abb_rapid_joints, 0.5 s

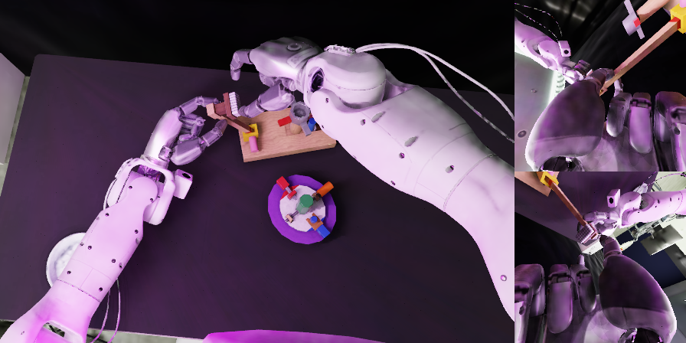R joints 117 -7 -41 65 -38 2 4, 552 107 264, -14 46 -88, -95 -30 -1, 53, tips -53 -65 201, -49 -129 201, -24 -78 97, -4 -79 90, 16 -86 80. L joints 28 -35 55 75 -66 -10 22, 544 148 170, 36 -93 -3, 93 36 -6, 8, tips -39 91 190, -40 109 191, -24 82 99, -5 83 92, 16 87 82. Camera 238 50 953, 26 3 -97, 11 -99 0
T_ROB_R: MoveAbsJ [116.9,-7.3,-40.8,65.2,-37.9,2.1,4.5], vmax, fine, tool0;
T_ROB_R: g_MoveTo 52.5;
T_ROB_R: Set_thumb [-53.3,-64.6,200.9];
T_ROB_R: Set_index [-49.2,-128.5,201.4];
T_ROB_R: Set_middle [-24.5,-78.1,96.7];
T_ROB_R: Set_ring [-3.5,-79.3,90.3];
T_ROB_R: Set_little [15.7,-86.0,80.0];
T_ROB_L: MoveAbsJ [27.5,-35.2,54.7,75.3,-66.4,-9.5,21.8], vmax, fine, tool0;
T_ROB_L: g_MoveTo 8.4;
T_ROB_L: Set_thumb [-38.9,91.2,189.6];
T_ROB_L: Set_index [-39.9,108.7,191.0];
T_ROB_L: Set_middle [-24.3,81.6,99.0];
T_ROB_L: Set_ring [-4.6,82.7,92.3];
T_ROB_L: Set_little [15.7,87.2,81.8];

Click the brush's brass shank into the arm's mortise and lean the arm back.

T_ROB_R: g_MoveTo 55.2;
T_ROB_R: Set_thumb [-53.2,-64.8,200.9];
T_ROB_R: Set_index [-49.1,-128.3,201.3];
T_ROB_L: MoveAbsJ [27.0,-34.5,55.2,74.1,-65.5,-9.3,23.8], vmax, fine, tool0;
T_ROB_L: g_MoveTo 0.0;
T_ROB_L: Set_thumb [-39.2,90.7,189.9];
T_ROB_L: Set_index [-39.8,108.3,190.8];
T_ROB_L: Set_middle [-24.4,81.7,98.9];
T_ROB_L: Set_ring [-4.7,82.8,92.3];
